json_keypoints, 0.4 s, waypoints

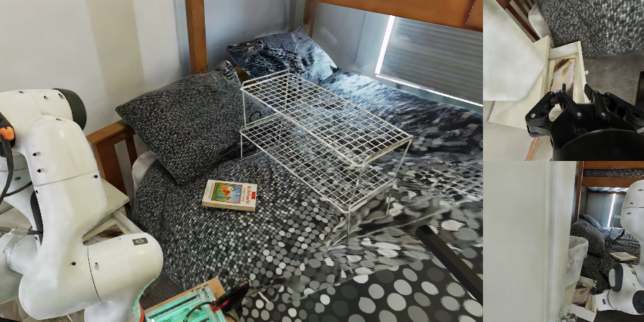R -91 390 -33, 49 58 -65, 35 -81 -47, 50. Camera 67 -483 923, 36 70 -61, 89 -46 0
{"arm": {"points": [-149.9, 320.3, 44.9, -103.2, 418.5, -16.6, -78.7, 361.7, -49.1]}}

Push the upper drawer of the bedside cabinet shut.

{"arm": {"points": [-149.4, 319.7, 46.0, -101.9, 416.4, -16.2, -79.0, 363.2, -46.9]}}
